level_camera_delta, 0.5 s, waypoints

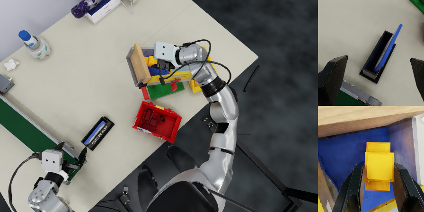R -17 614 328, -78 59 18, 6 -22 97, 29. L -281 657 39, 18 53 83, 98 -2 -19, 75. Camera 823, 0 96 26, 100 0 0

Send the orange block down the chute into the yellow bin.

R494503499501499502471 L500500500500500500501
